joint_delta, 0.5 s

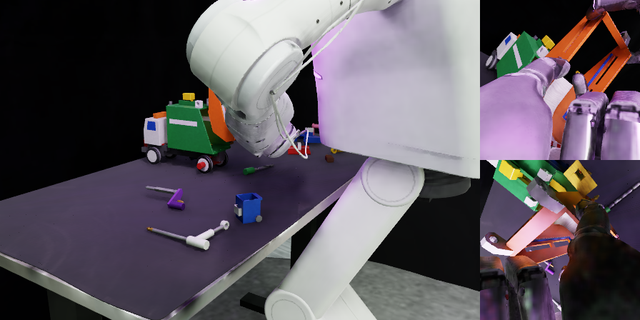R joints 134 -29 -36 115 -127 10 5, 427 5 284, 59 -9 -81, -19 -98 -3, 83, tips -50 -48 202, -52 -147 200, -18 -75 99, 1 -78 91, 19 -87 80. L joints 40 -60 7 117 94 23 -21, 367 65 209, 90 -19 39, -21 -98 2, 11, tips -40 85 193, -38 103 192, -17 75 101, 3 76 93, 21 82 84. Camera -227 922 338, 54 -80 -26, -83 -56 0

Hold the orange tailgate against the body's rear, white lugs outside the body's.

R499488502497537522501458 L500499500500500500500527t494489505i495514506
